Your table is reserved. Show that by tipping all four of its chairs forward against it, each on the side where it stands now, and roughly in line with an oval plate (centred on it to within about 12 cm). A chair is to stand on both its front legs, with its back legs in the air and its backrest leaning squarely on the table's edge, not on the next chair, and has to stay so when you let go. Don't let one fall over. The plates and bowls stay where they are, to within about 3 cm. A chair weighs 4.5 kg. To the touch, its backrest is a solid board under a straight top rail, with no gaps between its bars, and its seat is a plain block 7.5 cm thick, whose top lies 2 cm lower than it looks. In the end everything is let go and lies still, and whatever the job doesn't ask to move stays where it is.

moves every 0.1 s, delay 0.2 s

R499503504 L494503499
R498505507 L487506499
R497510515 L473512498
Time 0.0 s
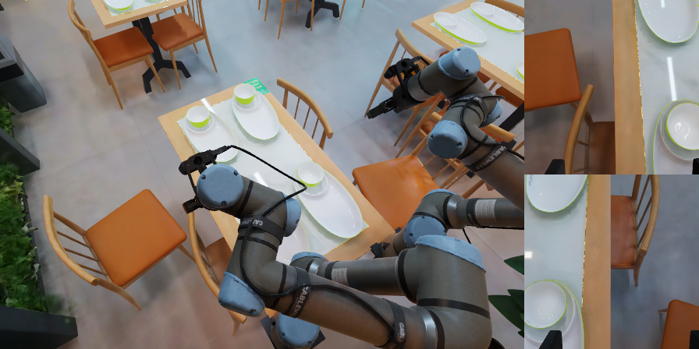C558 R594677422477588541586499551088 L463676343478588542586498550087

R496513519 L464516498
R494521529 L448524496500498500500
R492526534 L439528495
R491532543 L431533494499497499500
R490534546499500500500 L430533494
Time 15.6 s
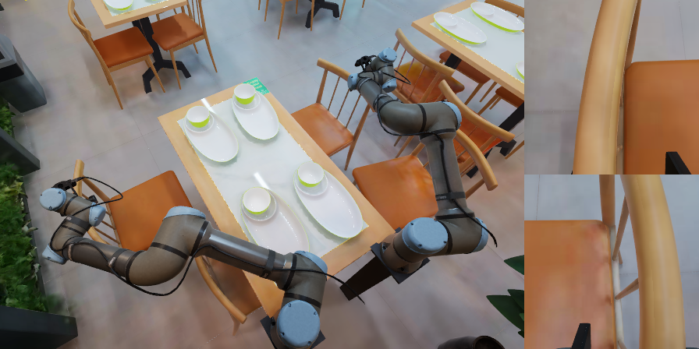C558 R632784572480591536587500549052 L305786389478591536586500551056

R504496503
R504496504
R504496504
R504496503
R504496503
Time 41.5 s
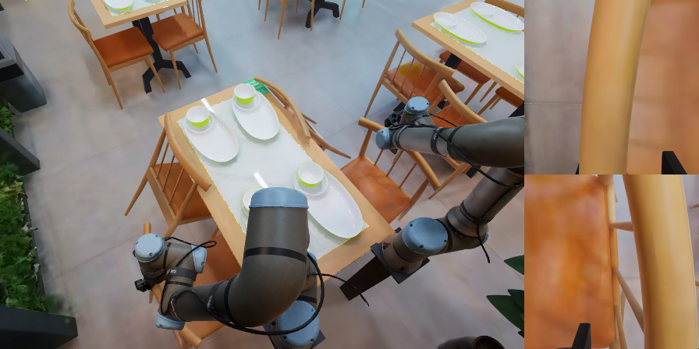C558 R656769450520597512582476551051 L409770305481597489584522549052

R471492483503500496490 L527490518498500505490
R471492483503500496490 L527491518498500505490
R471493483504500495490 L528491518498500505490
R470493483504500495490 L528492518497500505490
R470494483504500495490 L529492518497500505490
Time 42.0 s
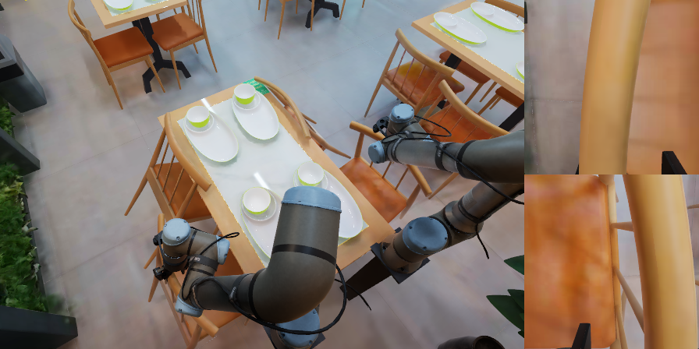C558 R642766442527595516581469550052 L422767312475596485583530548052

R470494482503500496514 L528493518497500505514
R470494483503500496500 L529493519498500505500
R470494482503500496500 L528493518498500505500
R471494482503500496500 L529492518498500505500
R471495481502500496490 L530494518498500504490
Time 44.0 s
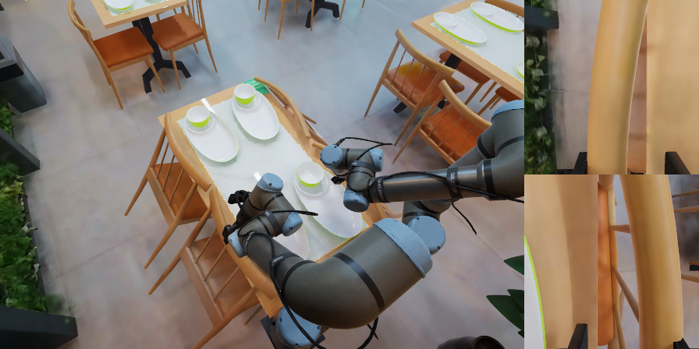C558 R594761412548583530570444544063 L470760341453584472572554542064

hold
hold
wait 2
R498496499 L502495502
R495491497 L505491503
R489479493 L511479507
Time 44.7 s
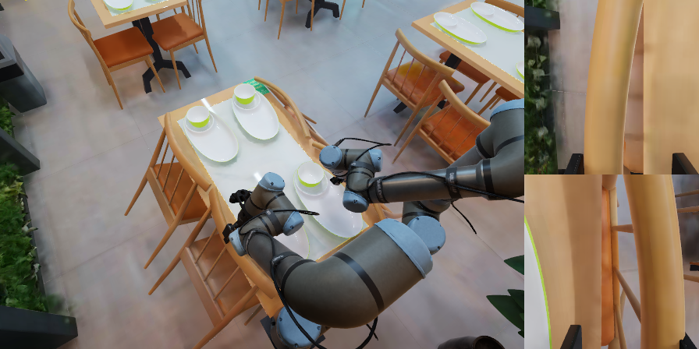C558 R593761412548583530570444544064 L470760341453584472573554542065

R484470490 L515470509
R482454490 L516453511
R484445491 L514445509
R491445495500500500524 L508445505500500501524
R497452498500500500524 L503453501500500501524
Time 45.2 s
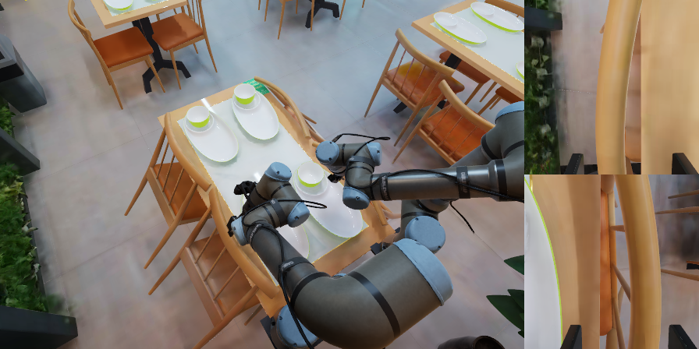C558 R587746408548583530570443544064 L476744345453584472573554542065

R502467500500500500524 L499468499500500500523
R501477501500500500512 L498477500500500500510
R501491500 L499491499
R500496501 L499496500
hold
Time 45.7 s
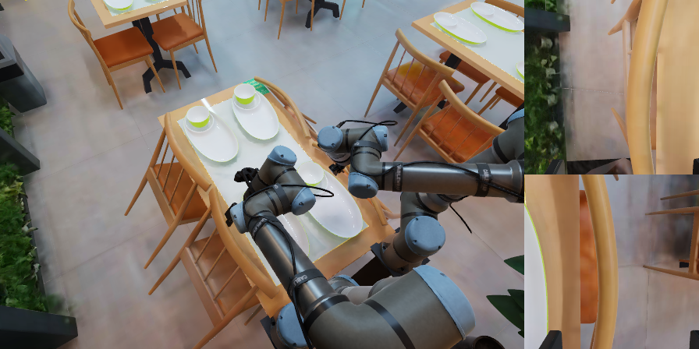C558 R586731408548582530570443544088 L477730345453584472572555542088

hold
hold
hold
hold
hold
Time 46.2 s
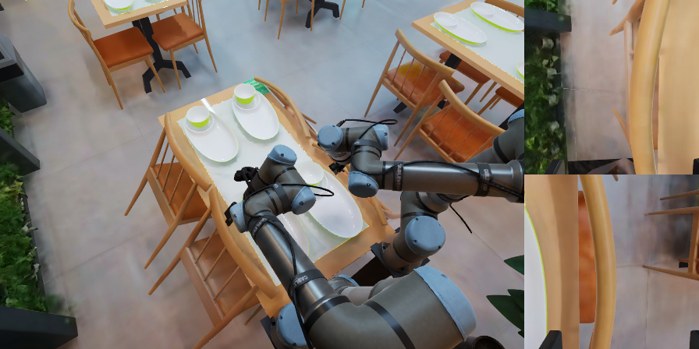C558 R586731408548582530570443544088 L477730345453584472572555542088

hold
hold
hold
hold
hold
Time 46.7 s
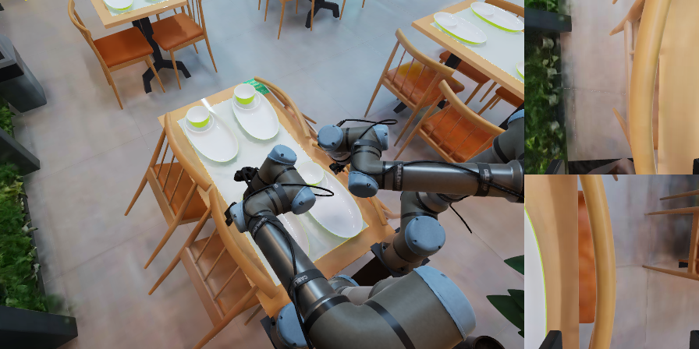C558 R587731408548582530570443544088 L477730345453584472572555542088

hold
hold
hold
hold
hold
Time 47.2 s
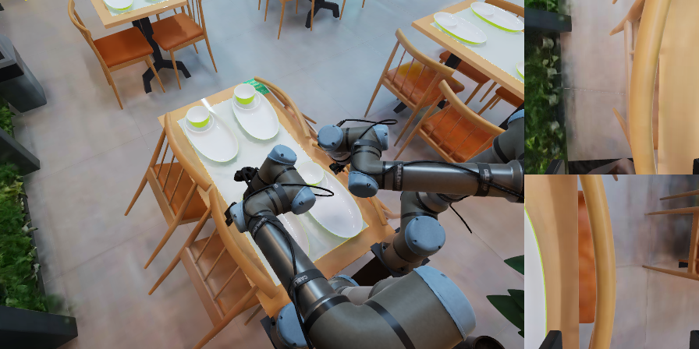C558 R587731408548582530570443544088 L477730345453584472572555542088

done
